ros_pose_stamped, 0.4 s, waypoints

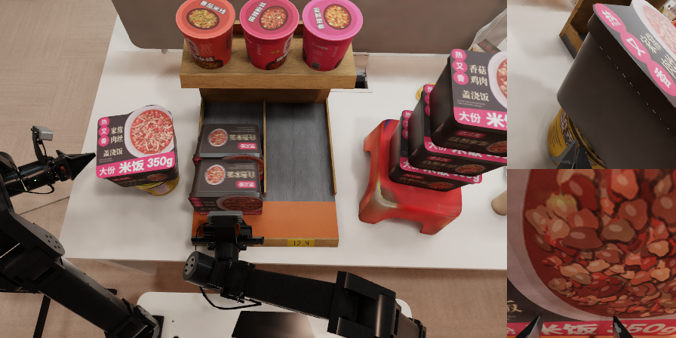R 271 115 70, 92 1 -40, 2 -100 1, 44. L 380 451 170, 58 -73 -36, -50 -67 56, 0. Camera 60 46 873, 39 1 -92, 3 -100 0
right_pose: {position: {x: 0.2707, y: 0.1153, z: 0.0700}, orientation: {x: -0.835, y: -0.012, z: -0.550, w: 0.001}}
right_gripper: {position: 0.0440}
left_pose: {position: {x: 0.3795, y: 0.4513, z: 0.1698}, orientation: {x: 0.817, y: -0.109, z: 0.408, w: 0.394}}
left_gripper: {position: 0.0000}

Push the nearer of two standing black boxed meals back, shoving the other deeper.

right_pose: {position: {x: 0.3301, y: 0.1126, z: 0.0768}, orientation: {x: -0.828, y: 0.001, z: -0.561, w: -0.001}}
right_gripper: {position: 0.0441}
left_pose: {position: {x: 0.3793, y: 0.4503, z: 0.1694}, orientation: {x: 0.817, y: -0.109, z: 0.407, w: 0.395}}
